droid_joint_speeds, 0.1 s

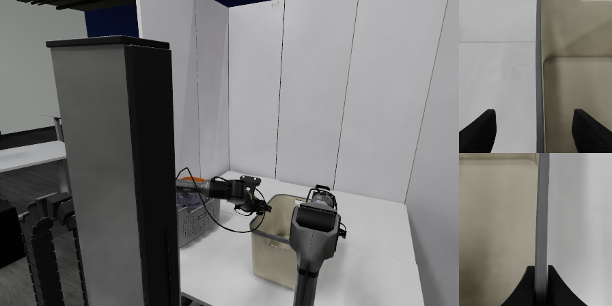R joints 5 95 -71 -2 40 6, 422 -271 185, 49 6 -87, 1 -100 -6, 5. L joints -56 114 -102 48 62 -75, 390 -28 254, 77 2 -64, 1 -100 -3, 59. Camera -474 -390 758, 84 46 -29, 48 -88 0

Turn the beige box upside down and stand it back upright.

[0.00, 0.01, -0.03, 0.00, 0.02, -0.01, 1.00, 0.01, 0.01, -0.01, -0.01, 0.00, 0.01, 0.41]
